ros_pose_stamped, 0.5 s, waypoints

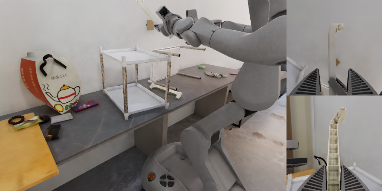R 480 -7 485, 57 82 -1, 82 -57 -2, 32. L 423 66 517, 89 -45 11, -39 -60 70, 64. Camera -281 782 503, 70 -59 -39, -65 -76 0
right_pose: {position: {x: 0.4800, y: -0.0073, z: 0.4854}, orientation: {x: -0.632, y: -0.323, z: -0.622, w: 0.331}}
right_gripper: {position: 0.0324}
left_pose: {position: {x: 0.4226, y: 0.0658, z: 0.5167}, orientation: {x: 0.658, y: 0.103, z: 0.605, w: 0.436}}
left_gripper: {position: 0.0643}

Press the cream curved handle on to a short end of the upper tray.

right_pose: {position: {x: 0.4864, y: -0.0032, z: 0.5000}, orientation: {x: -0.623, y: -0.332, z: -0.625, w: 0.333}}
right_gripper: {position: 0.0000}
left_pose: {position: {x: 0.4349, y: 0.0673, z: 0.5214}, orientation: {x: 0.646, y: 0.117, z: 0.614, w: 0.438}}
left_gripper: {position: 0.0647}
